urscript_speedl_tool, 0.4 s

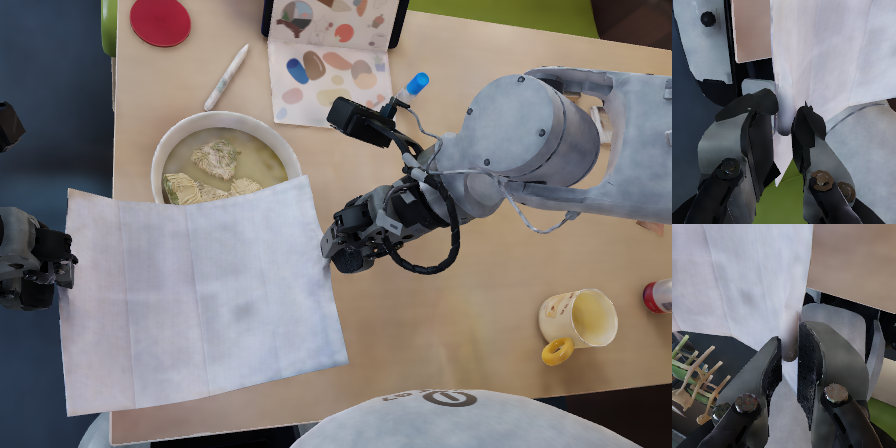R 197 565 143, -41 89 -20, 90 43 9, 8. L -62 560 97, 44 90 -5, 88 -42 20, 8. Camera 836, 33 90 27, 94 -34 0

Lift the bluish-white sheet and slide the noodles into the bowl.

speedl(in_tool([-0.013, 0.016, 0.039, -0.01, -0.16, 0.07]), a=5) # right
rq_move(255) # right
speedl(in_tool([-0.011, -0.021, 0.036, 0.00, -0.16, -0.07]), a=5) # left
rq_move(255) # left
